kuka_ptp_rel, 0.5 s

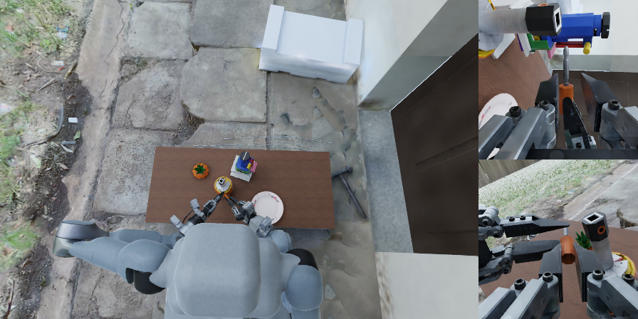R joints 71 -78 -160 127 7 -7 -33, 271 27 358, 63 74 -22, 69 -67 -27, 12. L joints 34 -22 79 -130 -133 -46 28, 285 51 360, 77 -59 -25, 17 -18 97, 21. Camera 70 -38 1529, 31 1 -95, 3 -100 0

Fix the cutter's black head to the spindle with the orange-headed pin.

R: GRIP(0.0)
L: PTP_REL {A1 1.45, A2 2.94, A3 1.17, A4 -1.24, A5 0.93, A6 0.11, A7 2.47}
L: GRIP(20.5)
